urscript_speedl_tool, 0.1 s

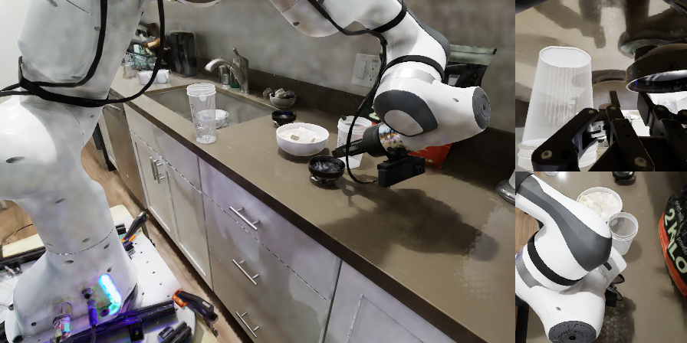R 227 344 686, -40 59 70, -87 -1 -49, 28. Camera 415, 0 51 86, 100 0 0

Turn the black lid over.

speedl(in_tool([0.008, 0.001, 0.016, 0.00, 0.00, 0.00]), a=5)
rq_move(175)
